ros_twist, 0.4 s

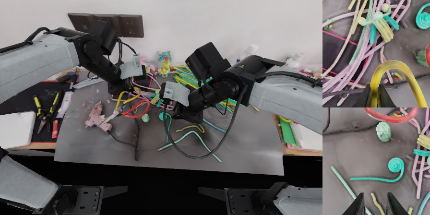R 254 -36 137, 3 52 -85, 99 -13 -5, 23. L 365 124 118, 14 -39 -91, -97 -22 -6, 8. Camera 59 4 557, 46 1 -89, 2 -100 -1

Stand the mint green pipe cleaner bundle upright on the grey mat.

right_twist: {linear: {x: 0.016, y: 0.079, z: -0.034}, angular: {x: -0.26, y: 0.10, z: -0.97}}
right_gripper: {position: 0.038}
left_twist: {linear: {x: -0.002, y: 0.219, z: -0.007}, angular: {x: -0.11, y: 0.06, z: 1.05}}
left_gripper: {position: 0.000}
